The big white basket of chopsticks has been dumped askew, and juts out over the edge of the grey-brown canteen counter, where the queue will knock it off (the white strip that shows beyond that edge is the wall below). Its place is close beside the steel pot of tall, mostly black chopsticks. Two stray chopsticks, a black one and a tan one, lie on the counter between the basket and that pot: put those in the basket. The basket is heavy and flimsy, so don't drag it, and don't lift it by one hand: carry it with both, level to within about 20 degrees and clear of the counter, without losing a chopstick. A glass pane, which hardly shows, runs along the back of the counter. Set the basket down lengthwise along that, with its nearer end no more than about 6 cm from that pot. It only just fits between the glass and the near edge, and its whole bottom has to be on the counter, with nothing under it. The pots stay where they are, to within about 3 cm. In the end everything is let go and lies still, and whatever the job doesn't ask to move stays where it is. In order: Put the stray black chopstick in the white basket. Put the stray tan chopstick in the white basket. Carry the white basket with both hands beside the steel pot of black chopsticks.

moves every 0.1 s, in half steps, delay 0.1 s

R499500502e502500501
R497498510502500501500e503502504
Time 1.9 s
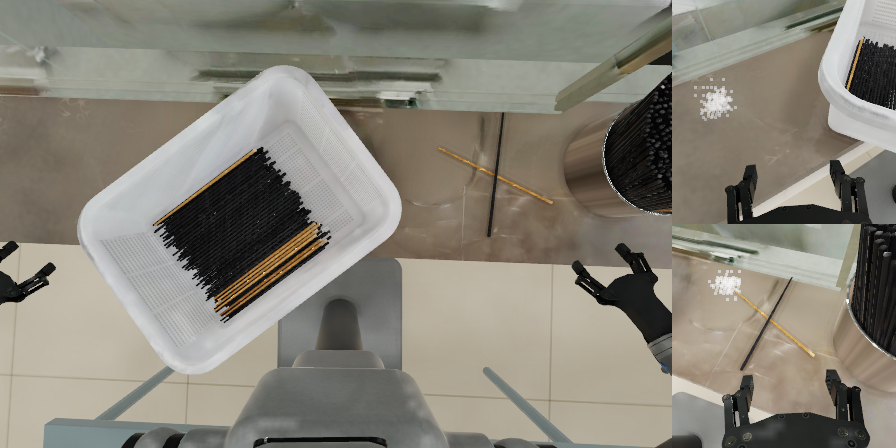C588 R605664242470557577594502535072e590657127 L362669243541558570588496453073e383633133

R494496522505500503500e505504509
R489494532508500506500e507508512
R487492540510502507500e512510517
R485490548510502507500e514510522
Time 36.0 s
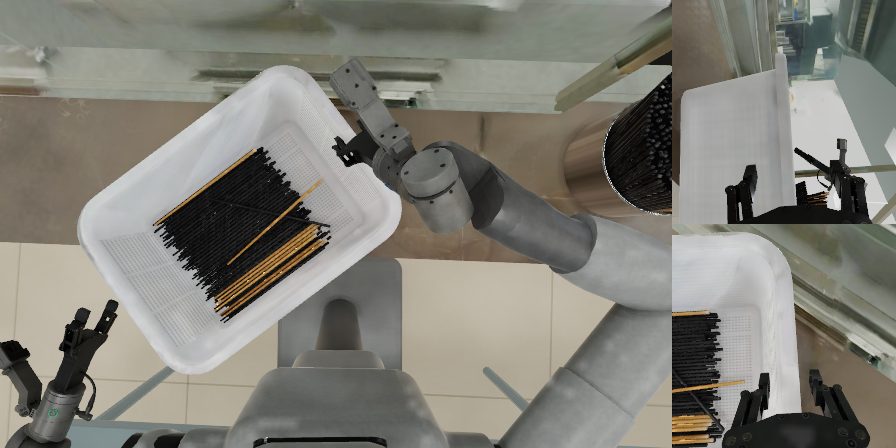C588 R501660294465581547580500560040e597620232 L393666221538500593500400500073e417633109

R500518500500500500510 L515500510500500500463
R501522498500502500507 L517500511500502500474
R500520500 L513500511500500500492
R502518501e504492495 L511500510e509514500
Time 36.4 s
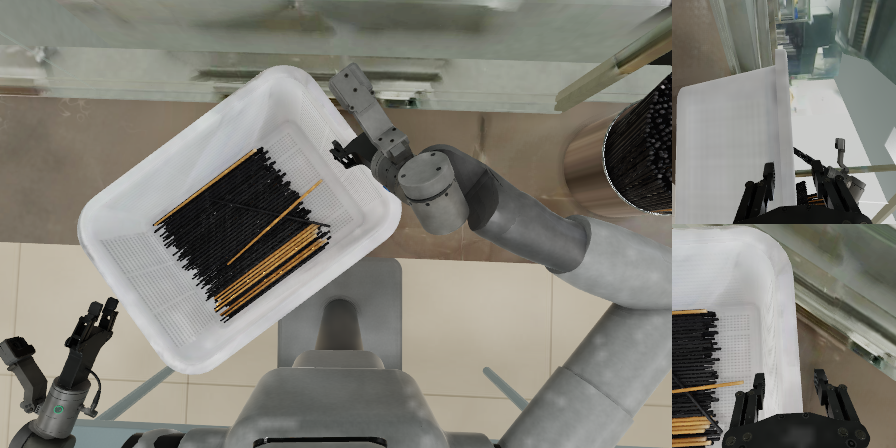C588 R501663294465581547580499559050e597621232 L396666223538500593500400500037e418634109

R502516501e504488495 L512500508e512518499
R505510504 L509498509
R503510504 L509498509
R502510501 L507498508
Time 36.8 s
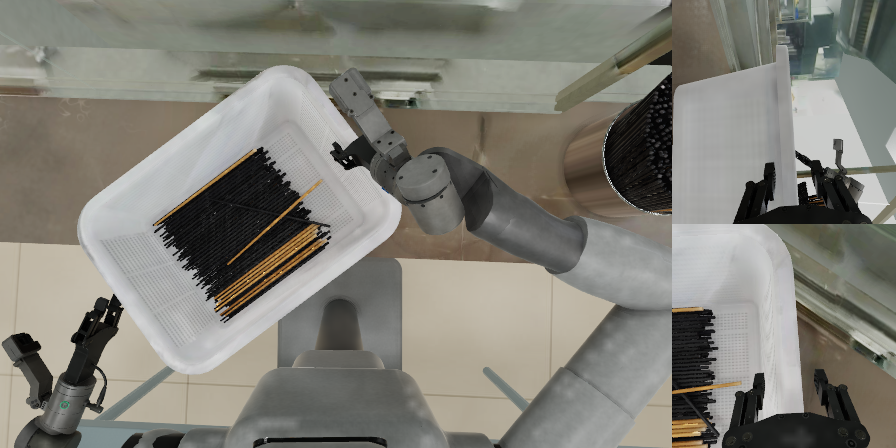C588 R501666294466581548580499559050e597620232 L398666224538501593500400501036e419635108

R500512500 L506498505
R502510501 L506500505
R502508501 L506500505
R502508501 L505500504e506514501
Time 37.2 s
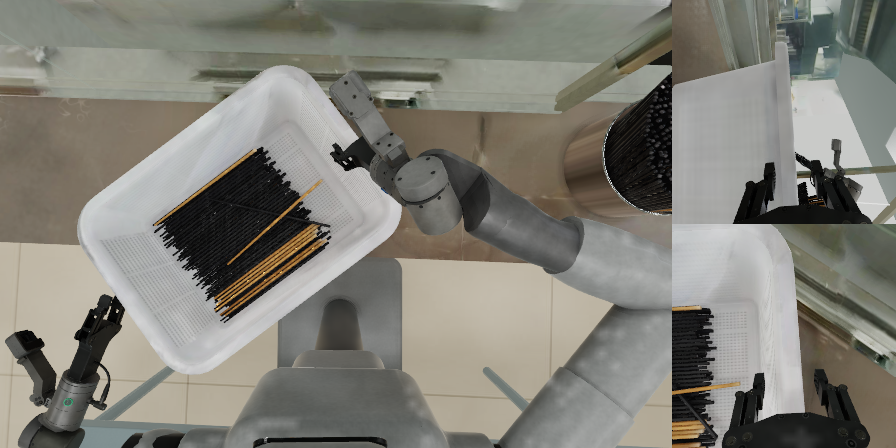C588 R501668294466581548580499559050e598621232 L400666226538500593500400501036e420636108

R502508501e504490497 L505500504e508514502
R502508501e504488497 L502496505
R503502504 L505498504
R501502503 L505500504
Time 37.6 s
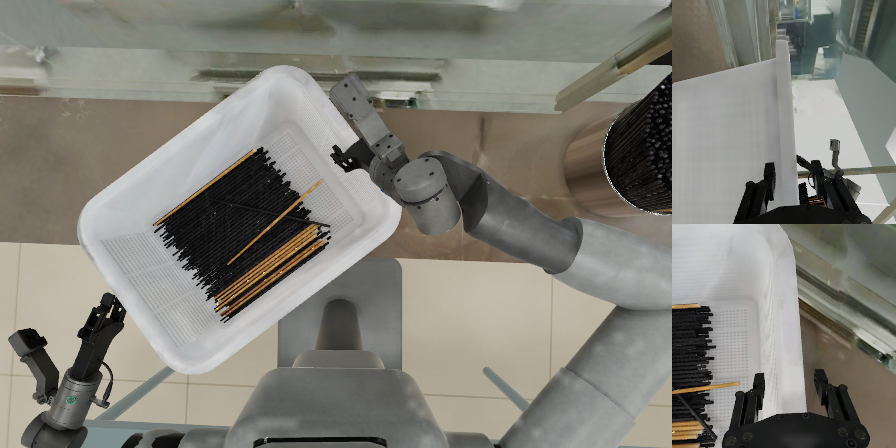C588 R501670293466581547580500559050e598620231 L401666226538500593499400501036e421637108

R501504503 L505500504
R501506503 L503498504
R502508501 L505498504
R502506501 L505500504
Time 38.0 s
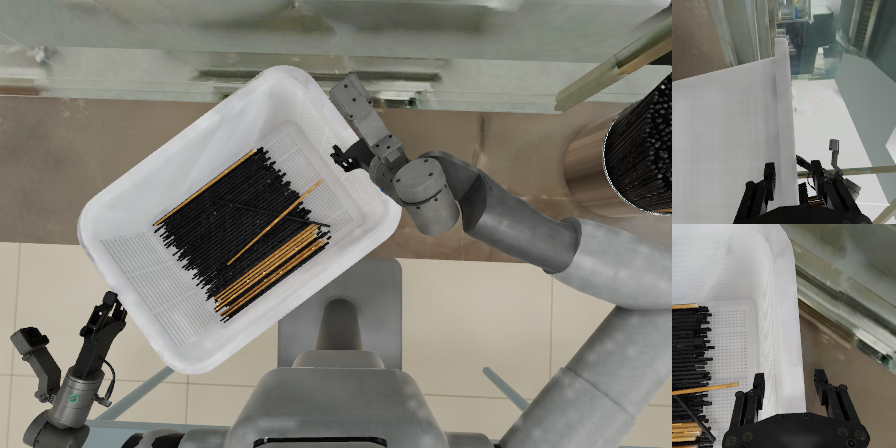C588 R501671294466581548580499559050e598620231 L402666227538500593500400501036e421637108

R502506501 L505500504
R501506503 L503500504
Le504510502
Le504510502
